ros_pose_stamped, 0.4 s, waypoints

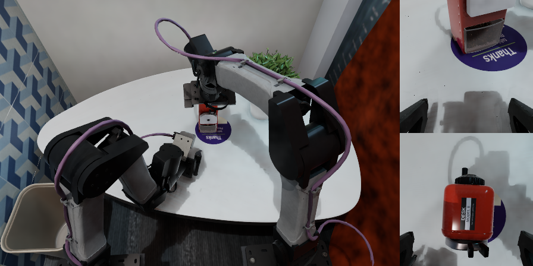R 424 -69 152, 45 1 -89, 1 -100 0, 90. L 329 -1 32, 81 -40 -44, -45 -90 -1, 69. Camera -107 -19 718, 59 -3 -81, -6 -100 -1
right_pose: {position: {x: 0.4237, y: -0.0690, z: 0.1519}, orientation: {x: -0.973, y: -0.004, z: -0.229, w: 0.003}}
right_gripper: {position: 0.0896}
left_pose: {position: {x: 0.3292, y: -0.0006, z: 0.0324}, orientation: {x: 0.824, y: -0.196, z: 0.518, w: 0.119}}
left_gripper: {position: 0.0693}

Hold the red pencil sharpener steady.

right_pose: {position: {x: 0.4268, y: -0.0669, z: 0.1539}, orientation: {x: -0.972, y: -0.003, z: -0.234, w: -0.002}}
left_pose: {position: {x: 0.3372, y: -0.0064, z: 0.0484}, orientation: {x: 0.805, y: -0.187, z: 0.549, w: 0.124}}
left_gripper: {position: 0.0683}
